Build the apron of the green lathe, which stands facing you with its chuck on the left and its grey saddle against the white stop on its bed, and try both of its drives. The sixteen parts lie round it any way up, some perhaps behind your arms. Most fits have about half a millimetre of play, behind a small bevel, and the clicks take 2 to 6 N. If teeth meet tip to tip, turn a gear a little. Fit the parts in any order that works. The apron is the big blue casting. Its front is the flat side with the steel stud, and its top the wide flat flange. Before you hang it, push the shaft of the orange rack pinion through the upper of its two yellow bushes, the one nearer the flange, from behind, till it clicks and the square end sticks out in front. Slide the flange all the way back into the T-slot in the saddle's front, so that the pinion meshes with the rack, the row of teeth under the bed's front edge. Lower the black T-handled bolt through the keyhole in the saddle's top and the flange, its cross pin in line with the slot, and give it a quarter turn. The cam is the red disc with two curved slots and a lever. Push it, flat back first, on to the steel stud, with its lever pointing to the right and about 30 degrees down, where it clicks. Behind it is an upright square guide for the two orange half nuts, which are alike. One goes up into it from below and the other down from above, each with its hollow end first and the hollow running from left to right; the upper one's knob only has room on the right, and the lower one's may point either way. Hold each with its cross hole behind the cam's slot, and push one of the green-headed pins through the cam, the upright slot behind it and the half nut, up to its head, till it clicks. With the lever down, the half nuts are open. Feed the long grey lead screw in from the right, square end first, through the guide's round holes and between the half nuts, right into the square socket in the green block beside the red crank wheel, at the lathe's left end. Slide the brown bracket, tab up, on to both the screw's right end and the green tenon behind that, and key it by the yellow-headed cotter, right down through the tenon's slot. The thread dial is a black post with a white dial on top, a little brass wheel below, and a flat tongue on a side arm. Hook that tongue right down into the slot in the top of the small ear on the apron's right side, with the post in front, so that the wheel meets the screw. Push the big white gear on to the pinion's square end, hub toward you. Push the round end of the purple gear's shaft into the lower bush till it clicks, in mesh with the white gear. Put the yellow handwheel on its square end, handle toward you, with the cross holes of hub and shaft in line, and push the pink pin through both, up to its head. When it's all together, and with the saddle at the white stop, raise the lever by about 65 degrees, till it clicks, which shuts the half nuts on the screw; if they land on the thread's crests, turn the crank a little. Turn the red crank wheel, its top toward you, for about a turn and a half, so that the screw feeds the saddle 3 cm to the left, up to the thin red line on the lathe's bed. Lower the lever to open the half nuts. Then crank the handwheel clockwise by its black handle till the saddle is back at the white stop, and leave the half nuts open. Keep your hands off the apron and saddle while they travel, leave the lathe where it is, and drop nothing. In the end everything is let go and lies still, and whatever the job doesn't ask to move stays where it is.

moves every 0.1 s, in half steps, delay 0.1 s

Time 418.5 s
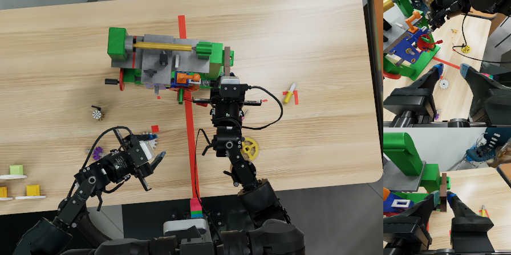C585 R522814313499547588600504498014e548801218 L483809263573558537544501410037e416770197

R499504492
R500500498
R500498502
R496498502
R494498499
R490500499
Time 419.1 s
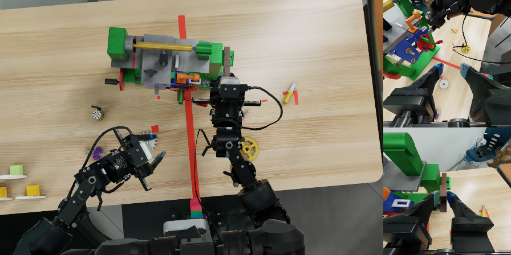C585 R522814313500547588600504498014e548801218 L483809263573558537544501410037e416770197

R486500501
R480500498498498502490
R476502498498494502490
R476502498498492502490
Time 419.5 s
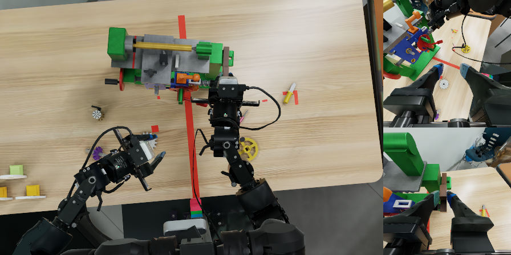C585 R521814313500547588600505498014e547801218 L483809263573558537544501410037e416770197

R478500498500494502490
R474500495500492504490
R470502495500490504490
R470500495500490504490
R472500495500492504490
R472500495500492504490
